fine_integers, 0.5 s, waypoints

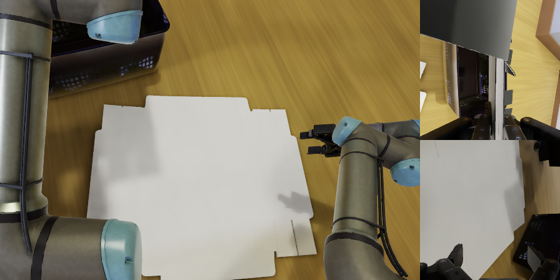R 538 -471 270, 23 74 -64, 18 61 77, 85. L 785 83 607, 62 21 -75, 72 24 66, 9. Camera 136 -5 1114, 43 -18 -88, -8 -98 16
53764,-47119,26951,3976,27037,12677,8491,78464,8324,60723,15307,21157,7915,852

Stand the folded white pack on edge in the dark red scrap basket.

53763,-47119,26949,3984,27022,12680,8487,78921,9256,60346,15180,21238,8005,10
